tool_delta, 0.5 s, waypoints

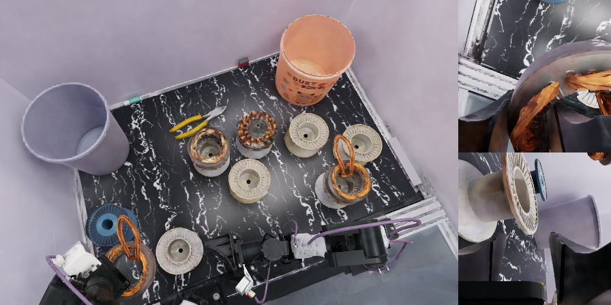R -50 936 1, -98 3 -20, -8 -96 27, 48. L -290 820 -77, -29 90 32, 73 0 68, 35. Camera 1045, 0 95 31, 100 0 0

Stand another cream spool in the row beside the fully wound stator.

R462523451498473541508 L500500500500500500465
